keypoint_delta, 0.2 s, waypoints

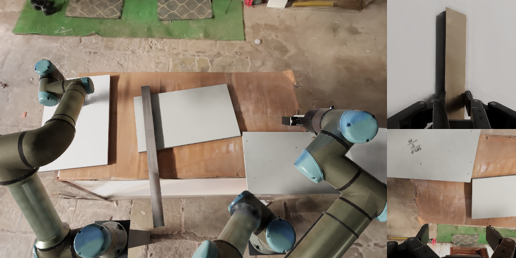R 376 748 380, -1 86 51, -100 2 -5, 87. L -633 1141 669, 0 100 2, -98 0 19, 32. Camera 1176, 1 91 41, 100 -1 0

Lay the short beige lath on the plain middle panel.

L500500500531500494469500506
